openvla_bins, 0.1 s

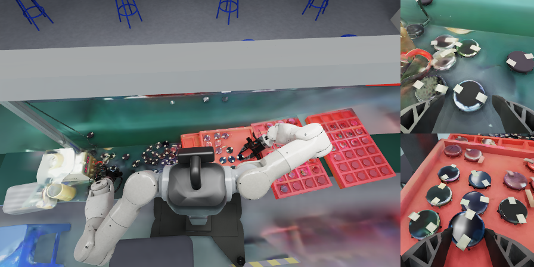R 254 137 1229, -66 55 51, -35 -83 44, 38. L -541 226 1258, -19 -27 94, 97 -23 12, 57. Camera 1253, 0 -46 -89

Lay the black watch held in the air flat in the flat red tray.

128 129 129 128 128 128 0 128 129 130 128 128 128 160
